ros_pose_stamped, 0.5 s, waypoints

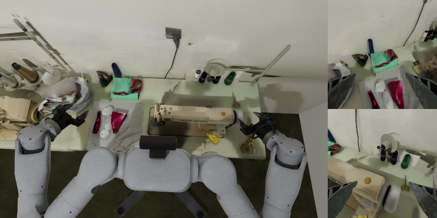R 251 -402 338, 74 30 -60, 38 -92 1, 82. L 256 398 336, 75 -32 -59, -38 -93 2, 83. Camera -17 -23 1211, 31 2 -95, 4 -100 -1
right_pose: {position: {x: 0.2508, y: -0.4018, z: 0.3384}, orientation: {x: -0.877, y: -0.175, z: -0.440, w: 0.083}}
right_gripper: {position: 0.0820}
left_pose: {position: {x: 0.2560, y: 0.3983, z: 0.3364}, orientation: {x: 0.875, y: -0.167, z: 0.445, w: 0.096}}
left_gripper: {position: 0.0826}

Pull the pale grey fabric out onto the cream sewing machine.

right_pose: {position: {x: 0.3571, y: -0.2866, z: 0.3592}, orientation: {x: -0.792, y: -0.431, z: -0.421, w: 0.105}}
